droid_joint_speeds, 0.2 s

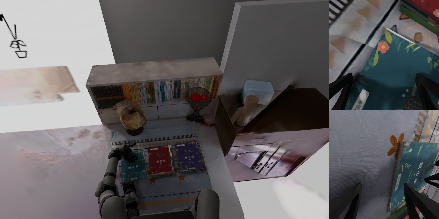R joints 5 -5 -80 -87 -99 64 -56, 330 208 34, 62 17 -77, 74 20 64, 61. L joints -28 17 -12 -58 -15 21 -62, 585 200 20, 26 -52 -81, -82 -56 10, 90. Camera -113 -13 1204, 70 -4 -71, -8 -100 -3

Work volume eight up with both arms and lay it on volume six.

[-0.01, 0.00, -0.01, 0.01, -0.01, 0.01, -0.03, 0.33, -0.18, 0.11, -0.18, 0.02, -0.01, 0.40, -0.51, 0.01]
